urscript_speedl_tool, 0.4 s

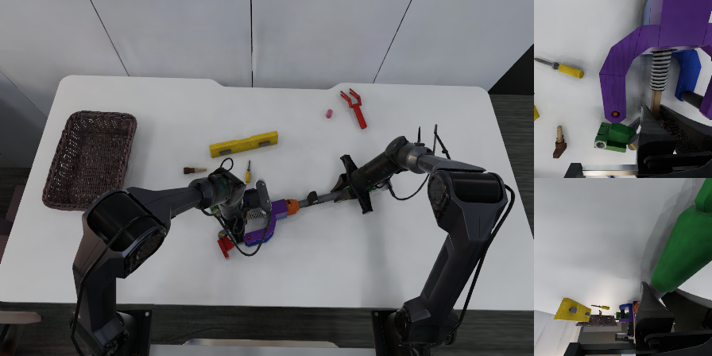R 220 881 348, -51 85 -13, 27 2 -96, 21. L -58 873 271, 3 100 0, 26 -1 -97, 20. Camera 903, 2 91 41, 100 -3 0

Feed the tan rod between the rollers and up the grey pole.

speedl(in_tool([0.000, 0.000, 0.000, 0.00, 0.00, 0.00]), a=5) # right
rq_move(255) # right
speedl(in_tool([0.005, 0.000, 0.001, -0.01, 0.00, -0.01]), a=5) # left
rq_move(255) # left
